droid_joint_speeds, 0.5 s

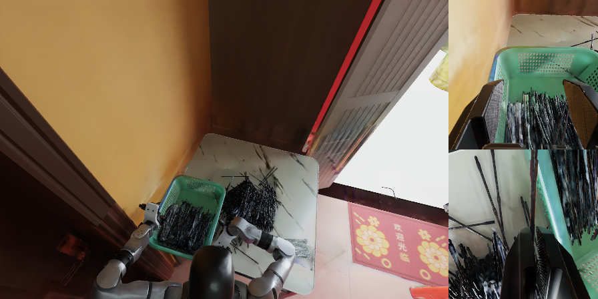R joints -63 -46 53 -21 -12 13 73, 246 -13 133, 7 40 -91, 54 76 37, 4. L joints -21 118 -40 -24 -106 -15 -3, 331 234 248, 90 -25 -35, -26 -96 1, 49. Camera -56 -18 1102, 64 0 -77, 2 -100 1

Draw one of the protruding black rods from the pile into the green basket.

[-0.20, 0.60, 0.15, 0.43, -0.18, 0.28, -0.19, 1.00, 0.00, 0.00, 0.00, 0.00, 0.00, 0.00, 0.00, 0.39]
